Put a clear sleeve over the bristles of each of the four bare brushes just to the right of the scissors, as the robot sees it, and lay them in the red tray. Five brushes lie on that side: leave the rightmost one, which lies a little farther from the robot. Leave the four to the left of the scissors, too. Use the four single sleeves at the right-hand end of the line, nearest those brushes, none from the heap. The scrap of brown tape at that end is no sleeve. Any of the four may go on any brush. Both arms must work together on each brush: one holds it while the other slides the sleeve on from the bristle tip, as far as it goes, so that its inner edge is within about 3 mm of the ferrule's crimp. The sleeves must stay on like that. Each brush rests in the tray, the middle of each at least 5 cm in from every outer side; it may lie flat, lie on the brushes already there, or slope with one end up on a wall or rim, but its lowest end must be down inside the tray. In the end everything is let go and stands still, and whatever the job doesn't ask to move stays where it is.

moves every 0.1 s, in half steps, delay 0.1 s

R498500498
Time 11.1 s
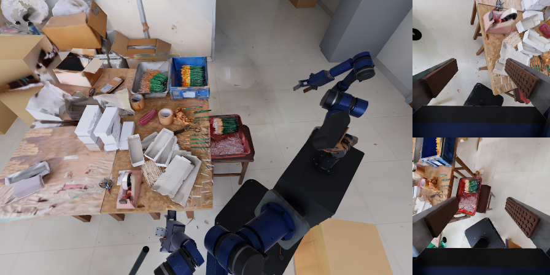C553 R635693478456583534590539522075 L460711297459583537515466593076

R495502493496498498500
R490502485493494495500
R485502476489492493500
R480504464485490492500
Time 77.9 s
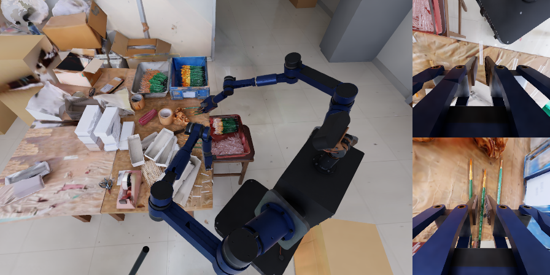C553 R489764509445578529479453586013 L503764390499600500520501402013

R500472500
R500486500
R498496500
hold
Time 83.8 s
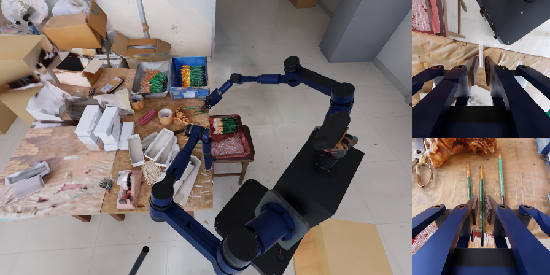C553 R494766512436576491486500599013 L503767390500600500520500402013

R498504498 L500504500
R498504498 L500504500
R500506500 L500504500
hold
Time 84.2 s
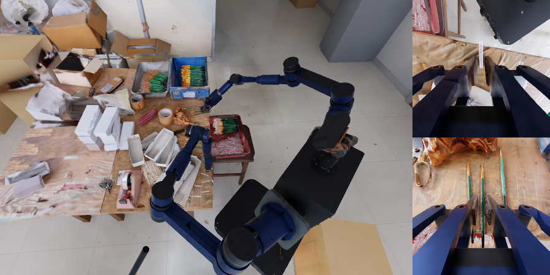C553 R494767512436576491486500599013 L503768390500600500520500402013

hold
hold
hold
R500500500500500500493 L500500500500500500493
R500500500500500500493 L500500500500500500493
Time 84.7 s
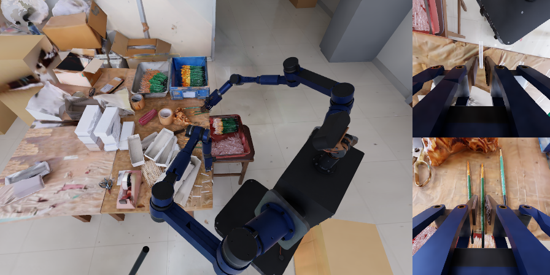C553 R494767512436576490486500599008 L503768390500600500520500402008

hold
hold
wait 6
R504488502 L500490500
R508478501 L500478500
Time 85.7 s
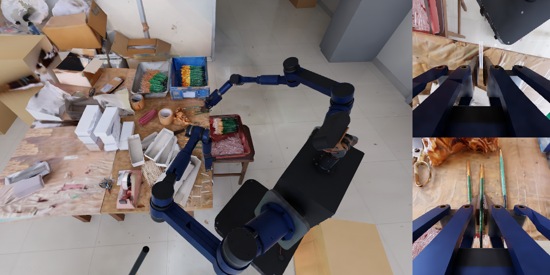C553 R495767512436576490486501599005 L503768390500600500520500402006

R511472505 L500472500
R509472505 L500474498
R508474503 L498474498
R508474503 L498474500
